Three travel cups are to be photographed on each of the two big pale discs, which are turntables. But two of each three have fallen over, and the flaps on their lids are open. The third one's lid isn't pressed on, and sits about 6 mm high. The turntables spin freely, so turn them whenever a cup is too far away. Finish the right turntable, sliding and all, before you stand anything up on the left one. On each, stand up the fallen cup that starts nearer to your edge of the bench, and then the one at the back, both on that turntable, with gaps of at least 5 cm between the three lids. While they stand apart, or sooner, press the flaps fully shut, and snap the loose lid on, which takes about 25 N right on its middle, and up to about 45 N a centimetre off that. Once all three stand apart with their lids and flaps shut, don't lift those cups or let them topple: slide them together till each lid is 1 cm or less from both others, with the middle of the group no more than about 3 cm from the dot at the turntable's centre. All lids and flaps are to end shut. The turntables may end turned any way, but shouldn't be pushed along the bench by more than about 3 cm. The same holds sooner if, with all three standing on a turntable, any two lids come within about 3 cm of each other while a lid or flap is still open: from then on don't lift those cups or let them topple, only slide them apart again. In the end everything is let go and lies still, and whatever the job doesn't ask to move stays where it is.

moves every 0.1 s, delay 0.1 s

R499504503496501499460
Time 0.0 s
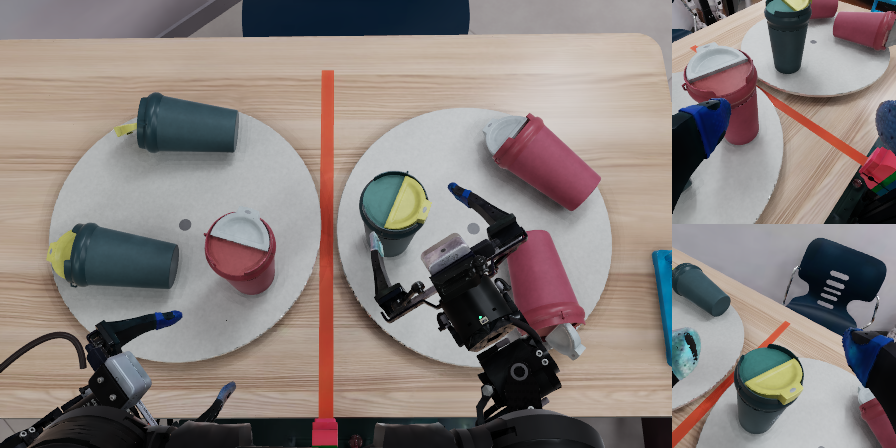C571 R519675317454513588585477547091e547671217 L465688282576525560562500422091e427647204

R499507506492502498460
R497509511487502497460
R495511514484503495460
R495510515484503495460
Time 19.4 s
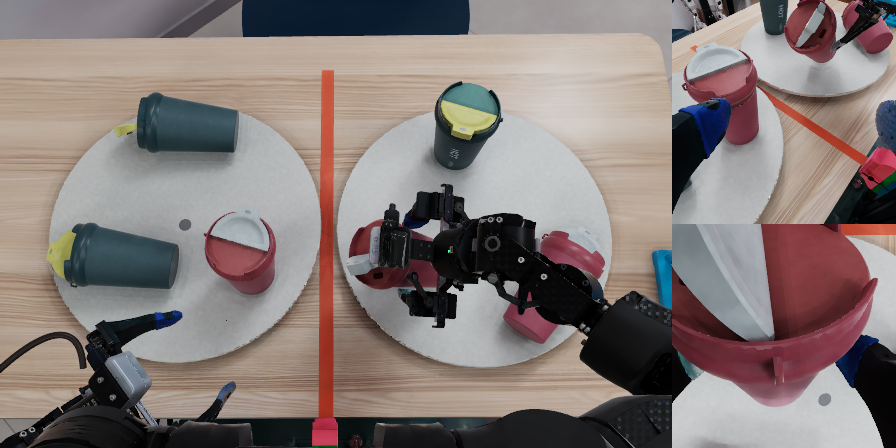C571 R520715314455587522509480598076e577653263 L465688282576525560562500422091e427647204

R500499497498504518490
R501500496498505517490
R500501495498505517490e504496495
R500502494499505518490e503497496
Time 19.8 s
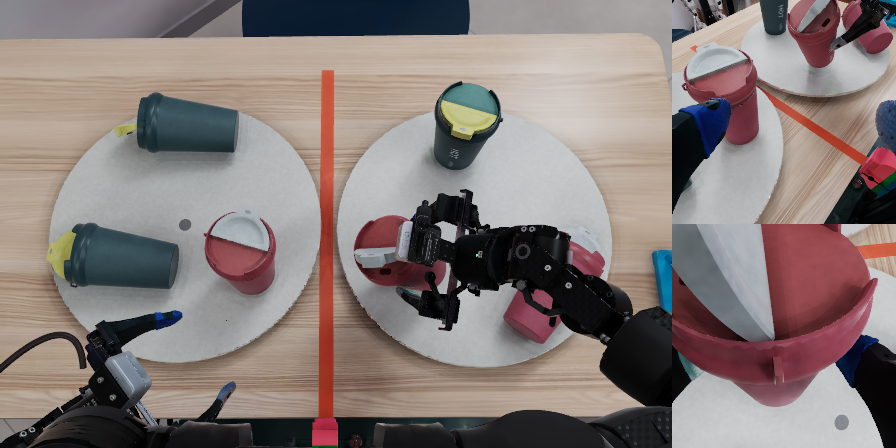C571 R520713314436573524520485597076e579652260 L465688282576525560562500422091e427647204

R500503493498504518490
R500505492498505517490
R500506490498505517490
R499506488498505518490
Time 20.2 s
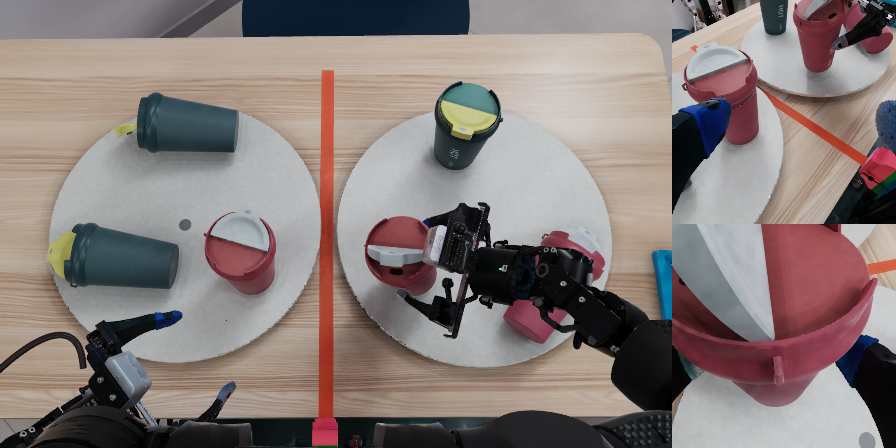C571 R520713313422555530530491595076e580652258 L465688282576525560562500422091e427647204

R498508490498503514490
R499510492498502509490
R499508494498502507490
R498508495499501505490
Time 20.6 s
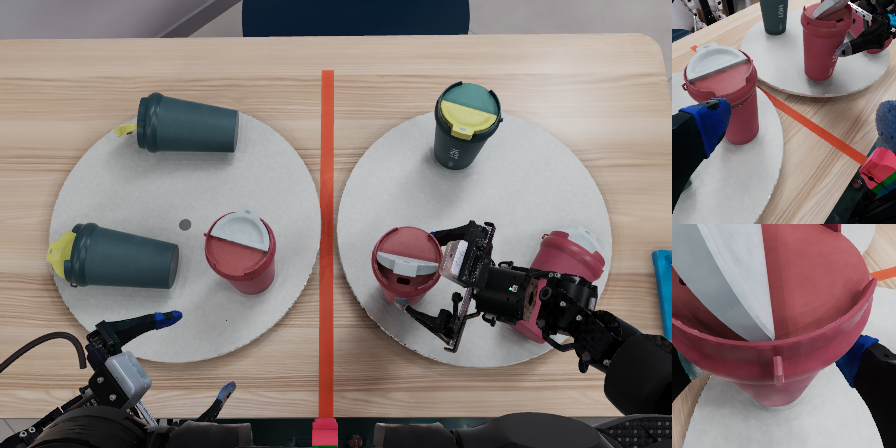C571 R520716310415541533535498594076e578656257 L465688282576525560562500422091e427647204

R498509495
R498507496
R498504496
R498502496
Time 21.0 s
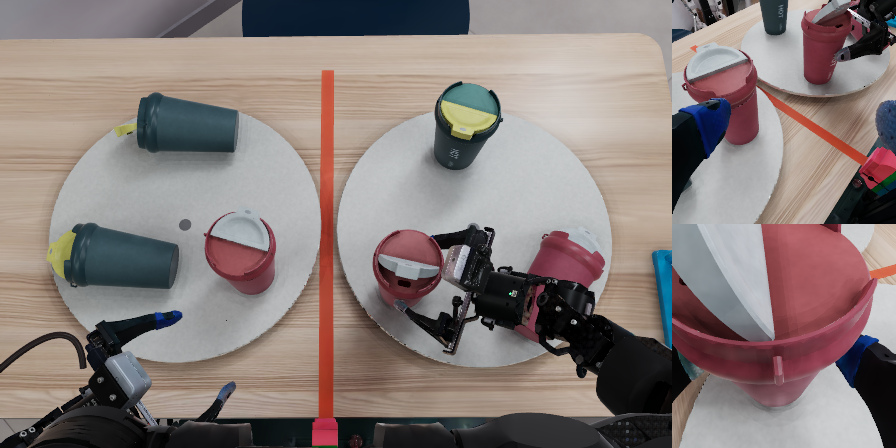C571 R520718310414539534536498593076e576658257 L465688282576525560562500422091e427647204

R498501496
R498501496
R498502496
R498501497
R499501498
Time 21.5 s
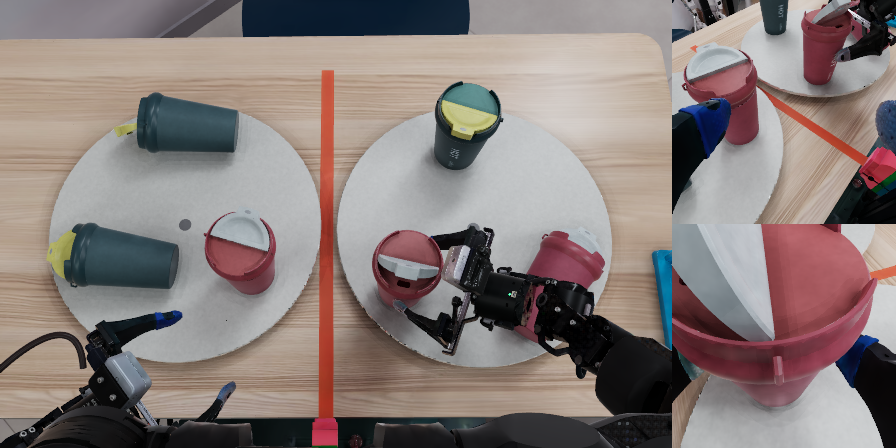C571 R520718310414538534536499593076e576658257 L465688282576525560562500422091e427647204

R500501498
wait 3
R500500499500500499516
R500500499500500499516
R500500500499500500512
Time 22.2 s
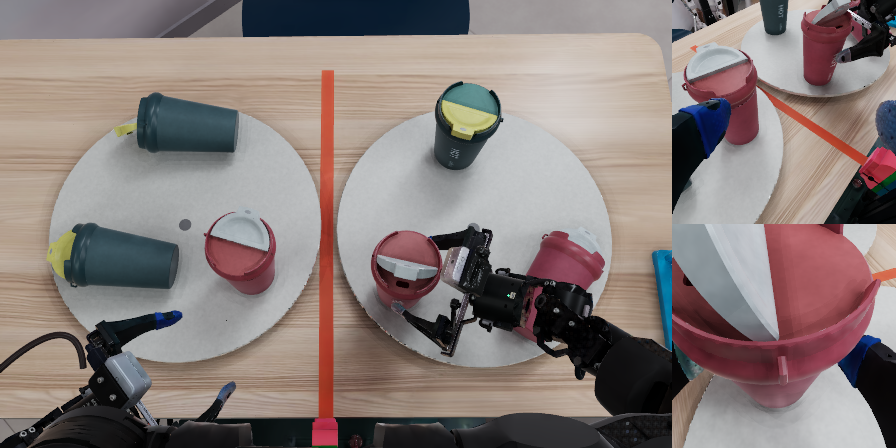C571 R519717310414537534536499593084e576658257 L465688282576525560562500422091e427647204

hold
R508499498499501498500
R515498496499501496500
R525495492497501494500
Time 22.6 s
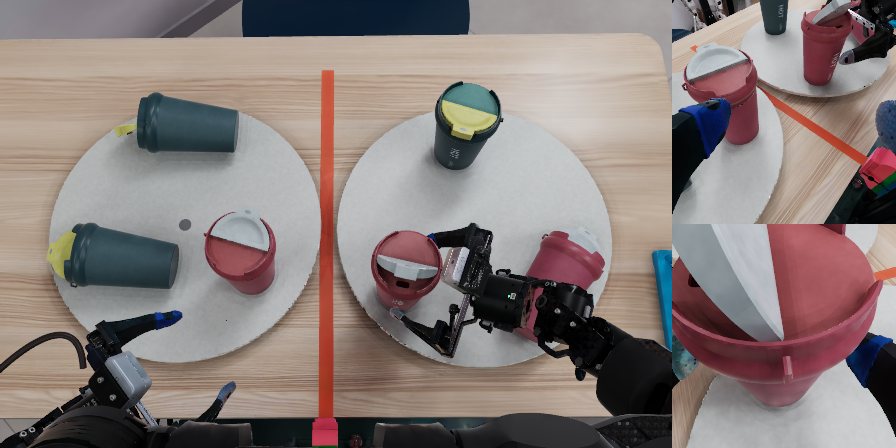C571 R521717309414539534536499593090e577656256 L465688282576525560562500422091e427647204

R531493489495502492500
R532492491494503491460
R529491495494503492460
R522490505494504492460
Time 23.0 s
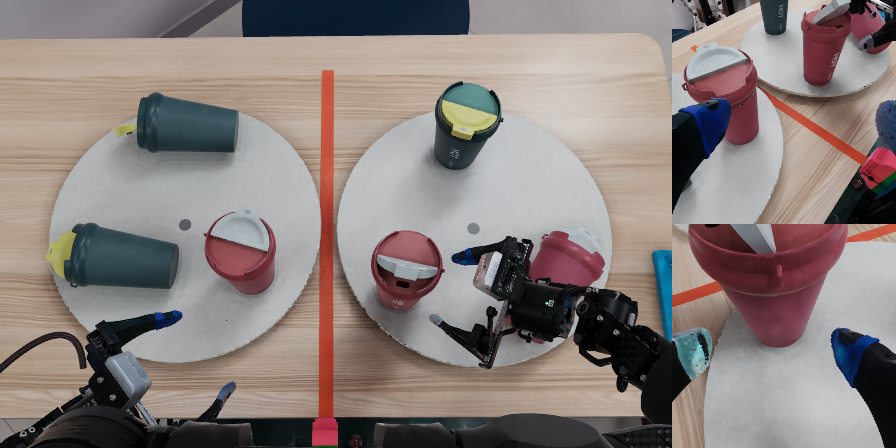C571 R533716305421551533539503592067e583649253 L465688282576525560562500422091e427647204

R518491513494505491460
R509487522496506492460
R504485525497507492472
R496481526497506492490
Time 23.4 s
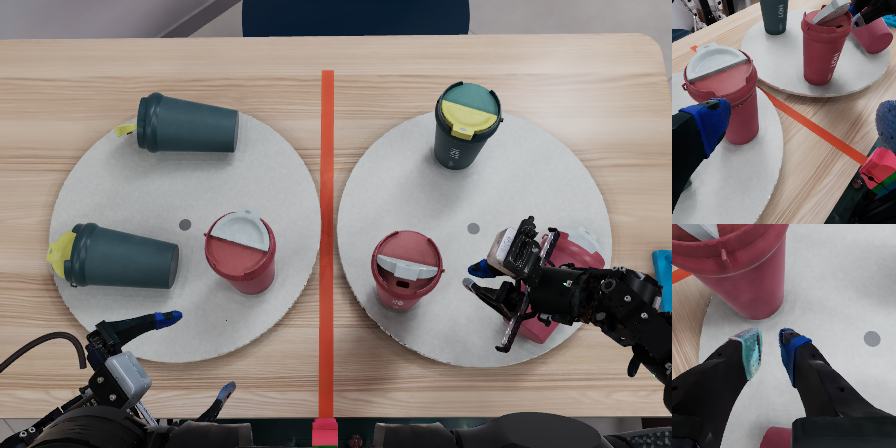C571 R539714309431564533548507588006e585644252 L465688282576525560562500422091e427647204

R492478526497506492500
R488472524498507493500
R486469520498507493500
R483467515498506493500
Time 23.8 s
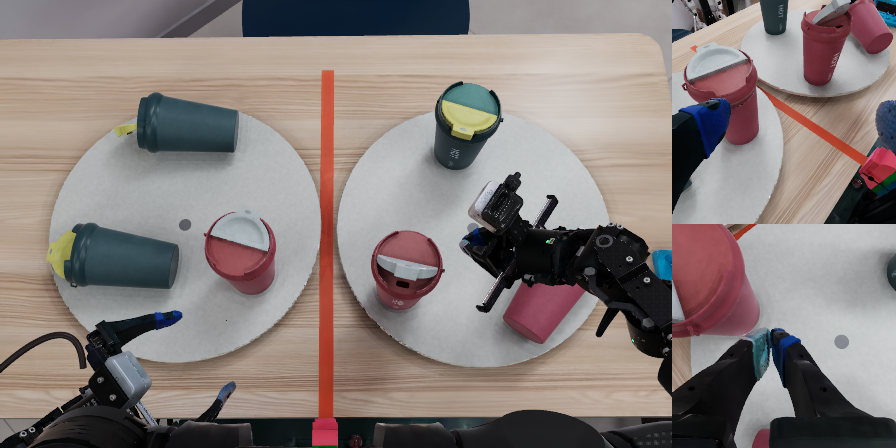C571 R537706317443575534558507581000e585642254 L465688282576525560562500422091e427647204

R484466512498507492500
R483465507498507493500
R481465504498506494500
R481470498497506493500
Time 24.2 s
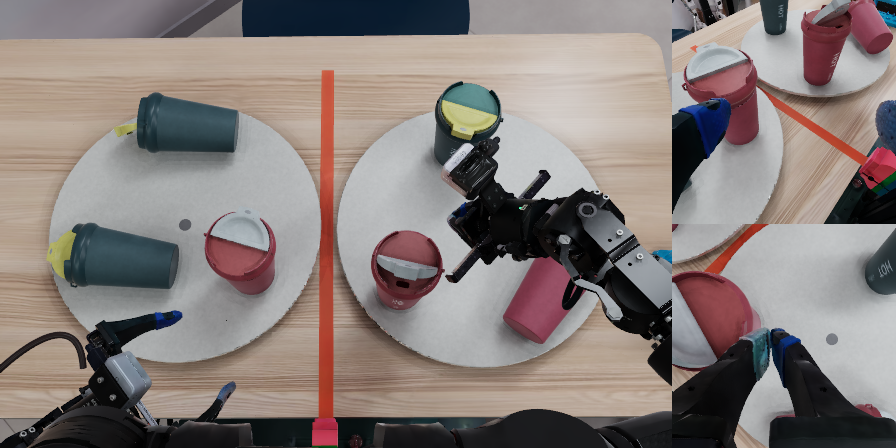C571 R533695321457583535568504573000e585641258 L465688282576525560562500422091e427647204

R481475494497506493500
R482484490497504495500
R485492491497503497500
R489496492498502497500
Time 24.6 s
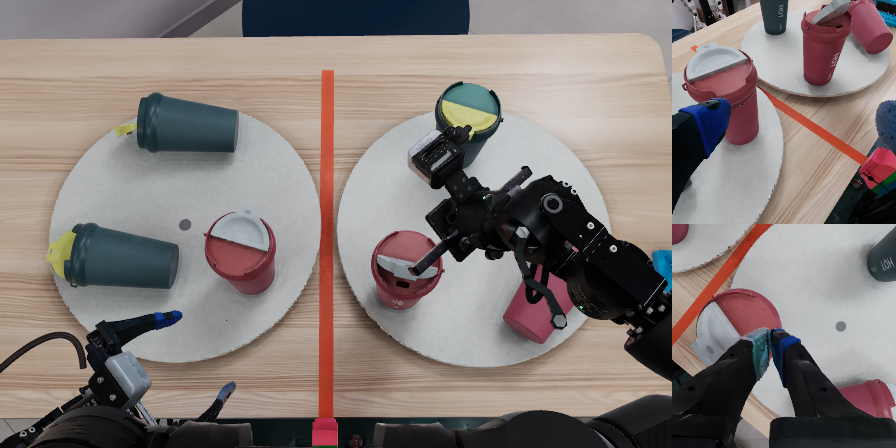C571 R526688318468589533575502566000e583642263 L465688282576525560562500422091e427647204

R491497494498501497500
R494498495
R495498496500501498500
R496500495499502498500
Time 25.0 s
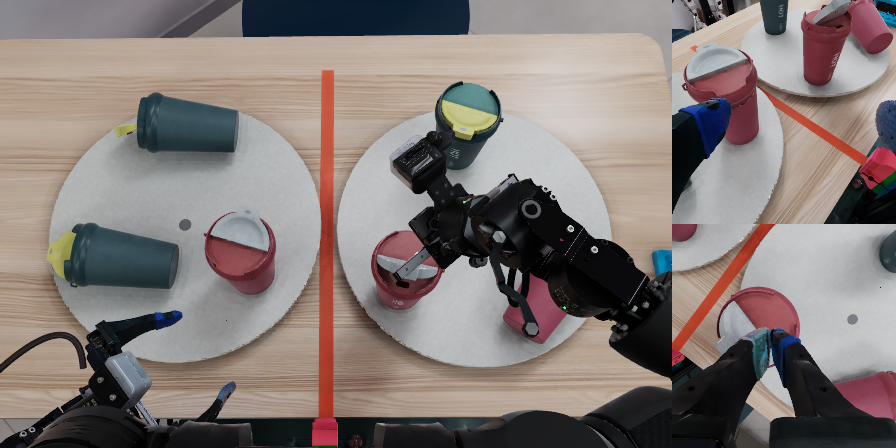C571 R523687315472591531577502564000e581644266 L465688282576525560562500422091e427647204

R494500495499501498500
R495500496499501498500
R496499497
R498499499
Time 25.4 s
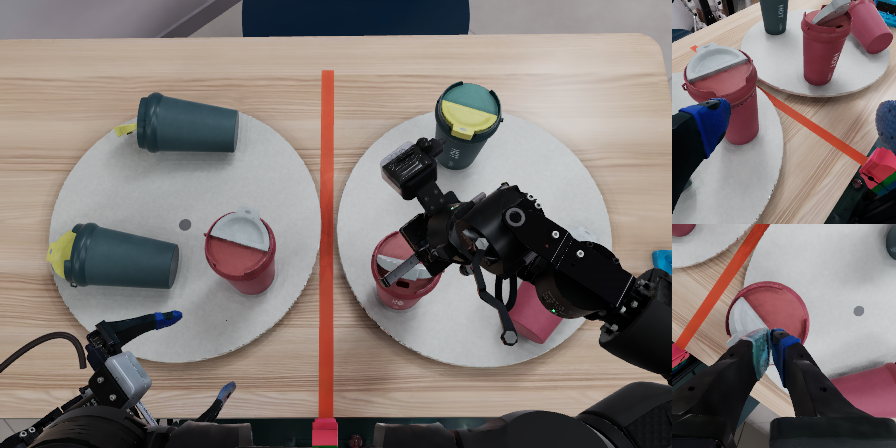C571 R522688313475592529578502562000e580645267 L465688282576525560562500422091e427647204

hold
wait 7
R499513494
R497526487500499498500
R497523485498499498500
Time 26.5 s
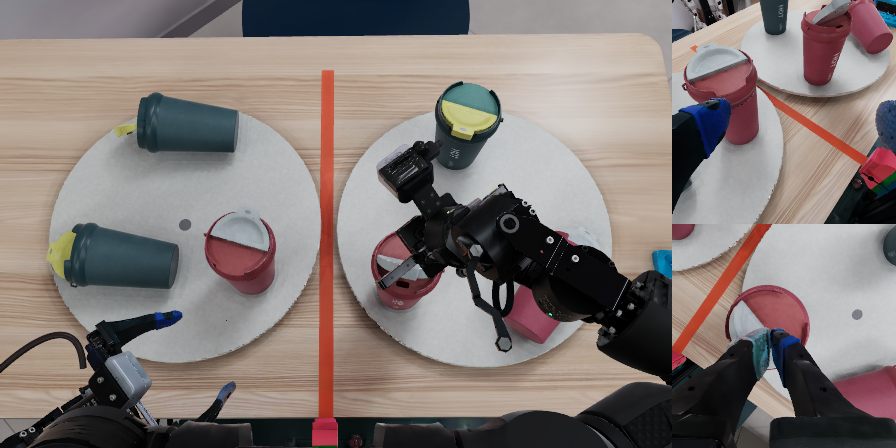C571 R521690312476592531578499562000e580645267 L465688282576525560562500422091e427647204

R497518487
R497518489
R498521489
R499520492
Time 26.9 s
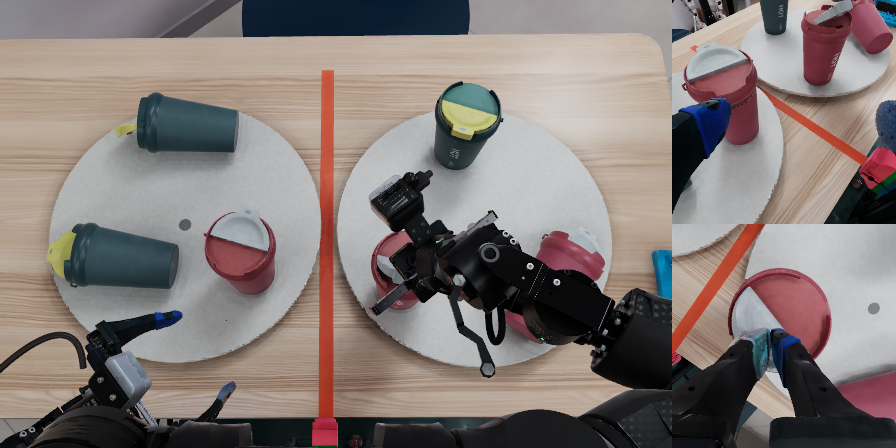C571 R520698308477592531578499563000e579648265 L465688282576525560562500422091e427647204

R502514495497500500500
R504511492495500499500
R504507493496501499500e499506495
R504507493496501499500e499506495
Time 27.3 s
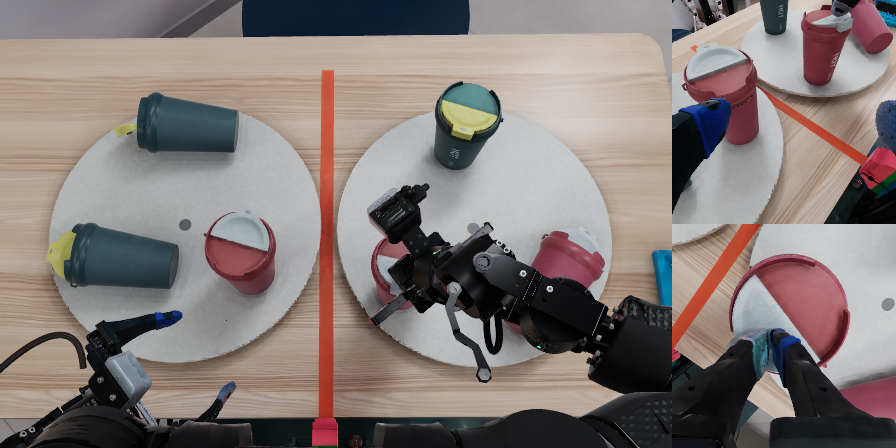C571 R520702307477593529577500563000e579649264 L465688282576525560562500422091e427647204

R501499498498500500500
R499490504501500501500
R499479505
R500471505
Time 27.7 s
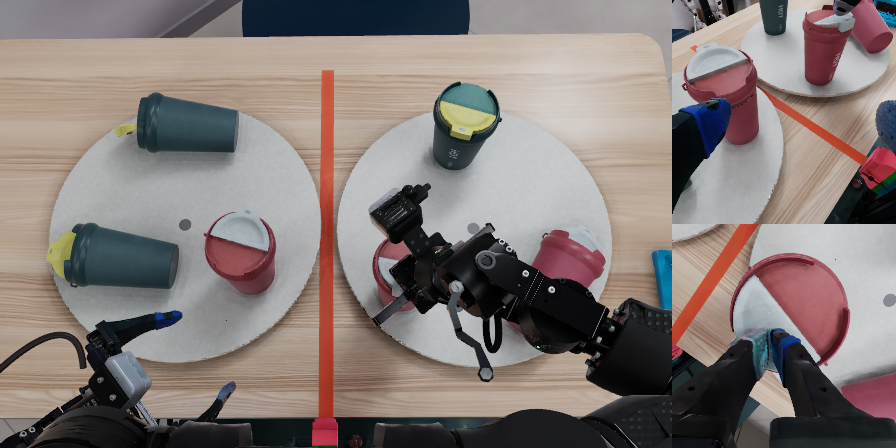C571 R520700306477593527577501563000e579650264 L465688282576525560562500422091e427647204

R500480505
R501492504
hold
hold
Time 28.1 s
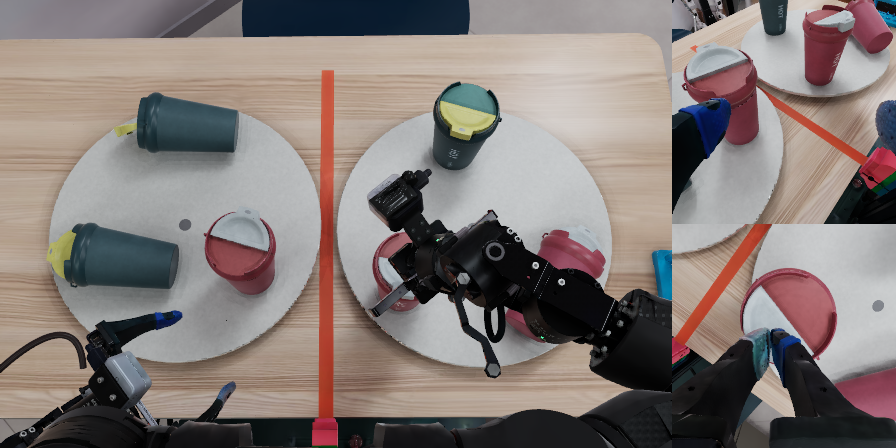C571 R520694307476593529577500564000e579648265 L465688282576525560562500422091e427647204

R507499502499504500540
R514499503498508499540
R525501506497513498540
R530502507496517499540
R534503509495520499540
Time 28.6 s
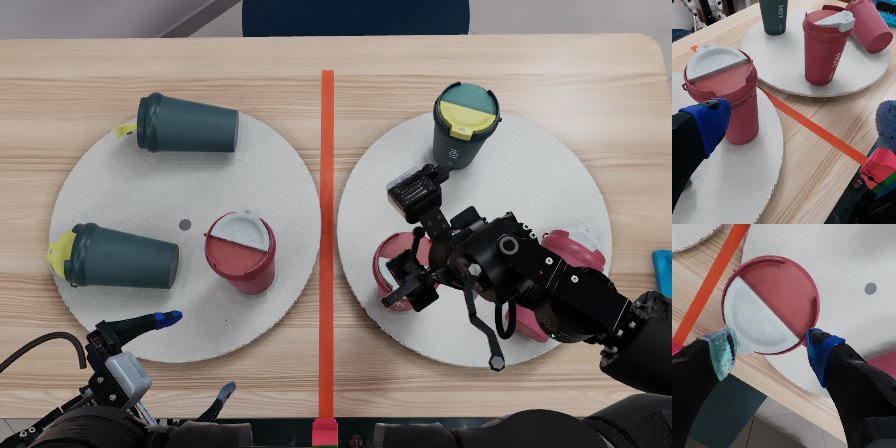C571 R526694308480594528584502554051e581646263 L465688282576525560562500422091e427647204

R534504507495519499532
R534506506495519498516
R533507505495519498505
R532508503495519499500
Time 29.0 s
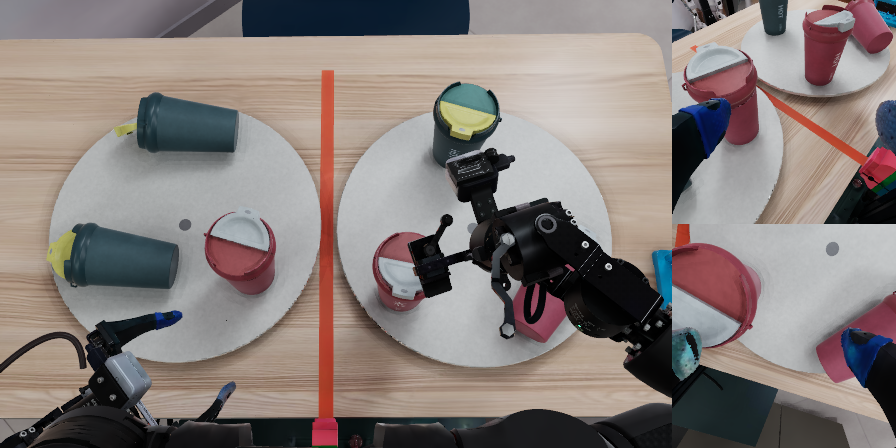C571 R539696311489596526595503530090e583643260 L465688282576525560562500422091e427647204

R533509503496519499500
R533510502496519499500
R533511500495520500500
R533511499496520500500
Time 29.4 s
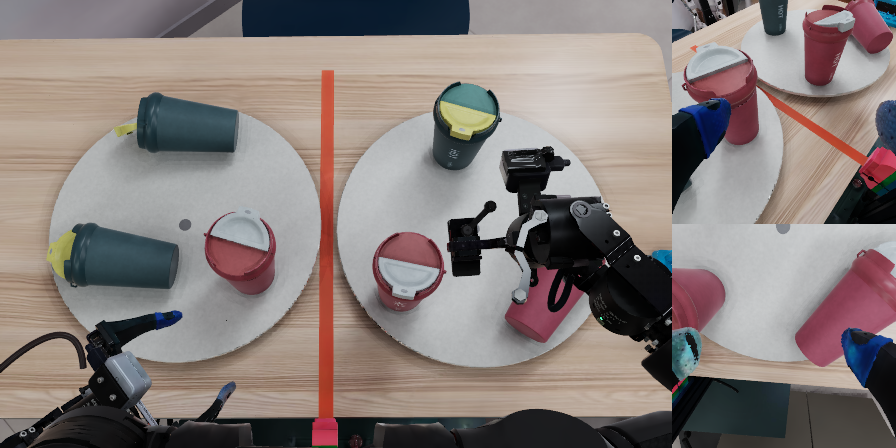C571 R551699312496598521600503504090e585642257 L465688282576525560562500422091e427647204

R533512498496520499500e500505490
R531513496496519500500e499508490
R528513495496518500500
R517510496497512500500
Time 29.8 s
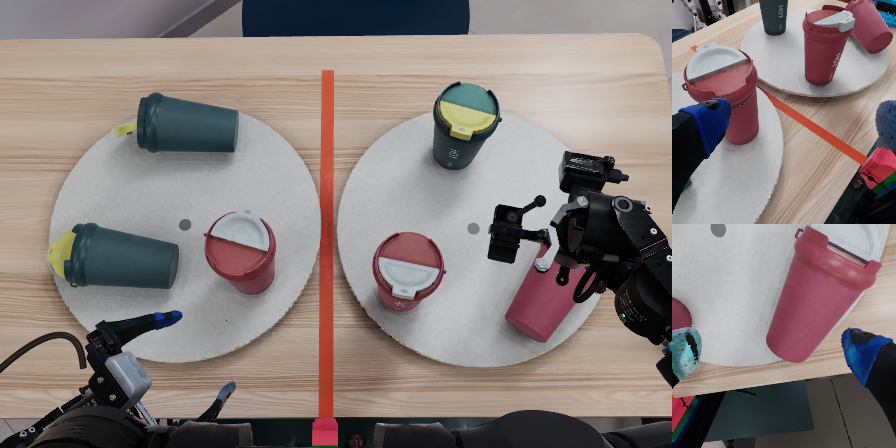C571 R564703311502599517597502477090e585643253 L465688282576525560562500422091e427647204

R513509498498510500500
R512511497498510501500
R512511497498509501500e496513494
R510509497499508500500e495515494
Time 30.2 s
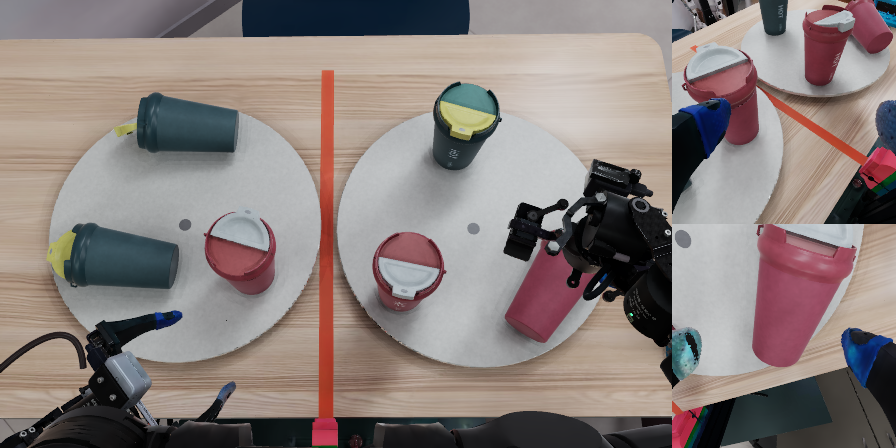C571 R569707310504599513593502463090e585644252 L465688282576525560562500422091e427647204

R505507497499506501500
R504507496498504500500
R505507498499504500500
R505508498499505500500
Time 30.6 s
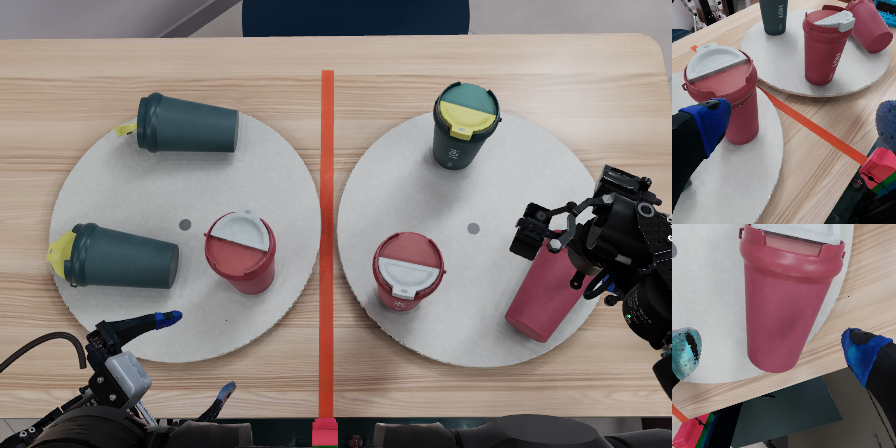C571 R571709309504599512590502456090e583648251 L465688282576525560562500422091e427647204

R505508498499505500500e495512497
R504507499499504500500e494513497
R502505498499503501500
R502503499
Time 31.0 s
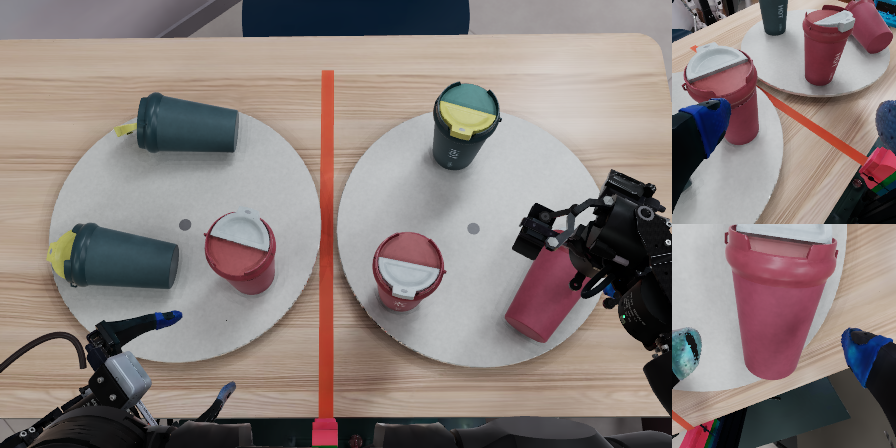C571 R572711309504599511587501451090e582651251 L465688282576525560562500422091e427647204

R501502499
hold
hold
hold
hold
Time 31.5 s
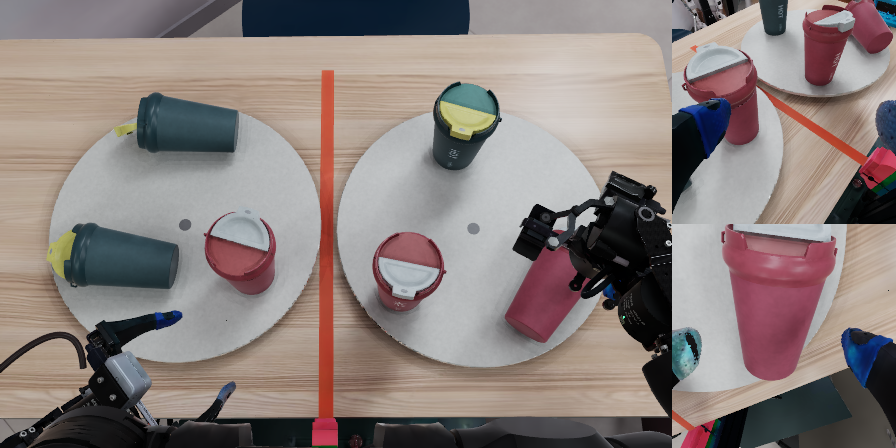C571 R573712308504599510587501451090e582651251 L465688282576525560562500422091e427647204

hold
R501509500500502500500
R501518500499505500500
R498528498498507500500
R498532498498507500500
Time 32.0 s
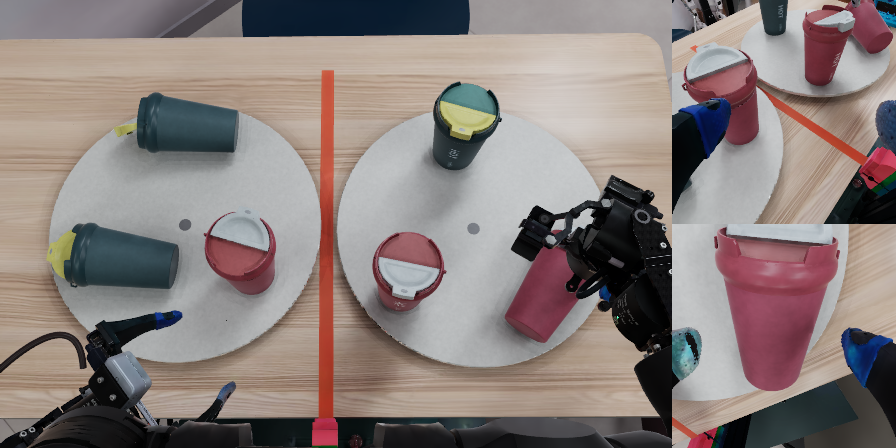C571 R573716309505599510585502447090e580654251 L465688282576525560562500422091e427647204

R497522496497504500500
R499515496e490513499
R500515499499502500500e489514499
R497514497499502502500
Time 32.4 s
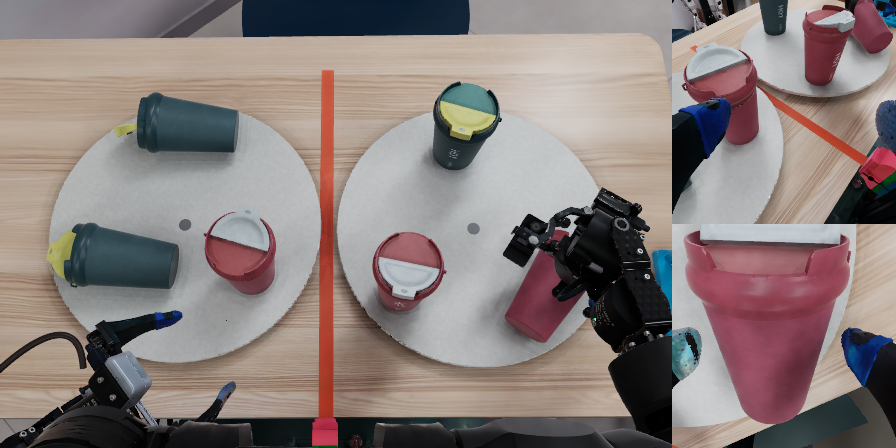C571 R573725308506599508582499443090e576659252 L465688282576525560562500422091e427647204

R499508498
R501503500500501500468
R500501501500501500468
R500499501500500500481
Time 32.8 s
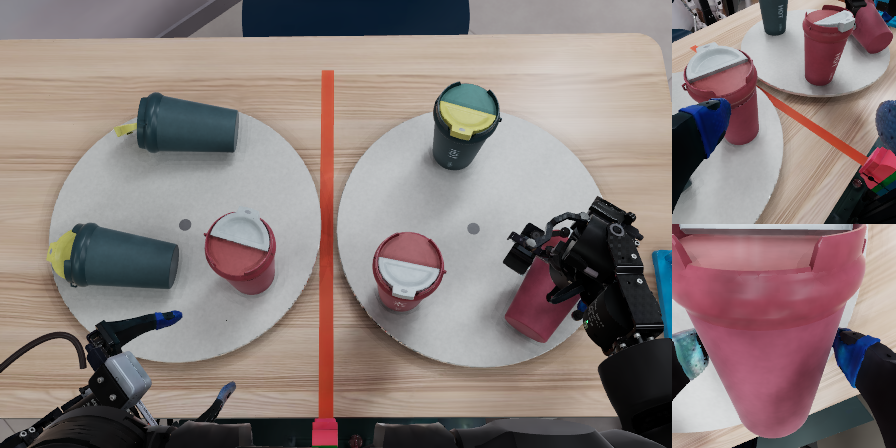C571 R572728307505600506581500442077e574662252 L465688282576525560562500422091e427647204

R500499501500500500484e495506498
R501496501503499499484e495506493
R499493503506499500484
R499488505509496498490
